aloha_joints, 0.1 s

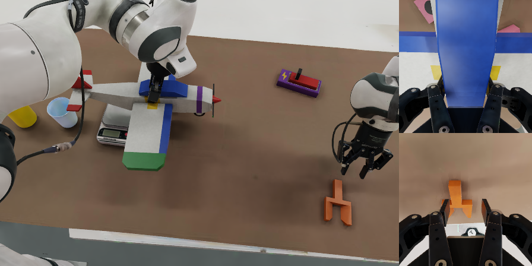R joints 11 -2 -16 -136 2 105 3, 355 -423 66, -48 7 -87, -13 -99 0, 50. L joints -23 10 -12 -105 16 104 51, 518 184 154, -5 29 -96, -100 -6 4, 57. Camera -4 8 856, 49 3 -87, 9 -100 2
[-0.393, 0.167, -0.201, -1.827, 0.271, 1.821, 0.885, 0.65, 0.190, -0.036, -0.275, -2.367, 0.033, 1.841, 0.050, 0.57]

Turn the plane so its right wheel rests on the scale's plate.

[-0.390, 0.033, -0.216, -1.984, 0.330, 1.949, 1.191, 0.19, 0.190, -0.036, -0.275, -2.367, 0.033, 1.841, 0.050, 0.57]
